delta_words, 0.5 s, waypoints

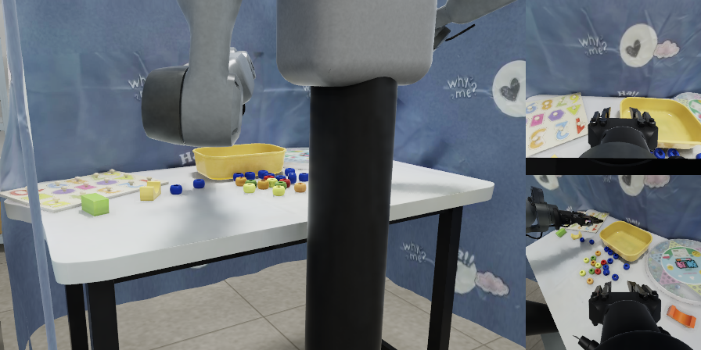R 187 126 1133, -63 78 4, 24 15 96, 41. L -159 149 1128, -35 50 79, 89 -9 45, 50. Camera 268, 0 22 98, 100 0 0

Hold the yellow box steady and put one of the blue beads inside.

R left 35 down 25 away 3 tipnear 1 ccw 18 tipright 21 close 1 L left 3 down 48 away 35 tipnear 3 ccw 1 tipright 1 close 1
